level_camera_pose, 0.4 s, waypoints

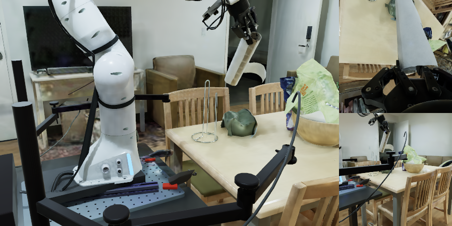R 307 87 1155, 51 83 21, 56 -51 65, 43. Camera 571, 0 31 95, 100 0 0
R577522539551583521556449565043

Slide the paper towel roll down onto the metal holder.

R567510550556582513533464587004
